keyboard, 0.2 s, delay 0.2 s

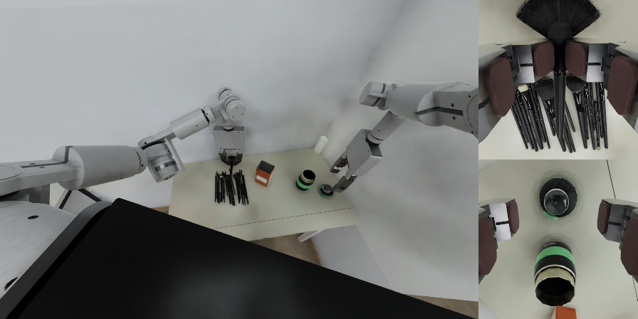R 488 702 396, 0 100 -1, -29 -1 -96, 101. L -49 775 557, 1 100 0, 100 -1 -8, 17. Base. Head 18 53. Camera 833, -1 80 60, 100 1 0

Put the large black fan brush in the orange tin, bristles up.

L> d18 r38 s5 i3 e17 l5 x1 B 0 0 -0.2
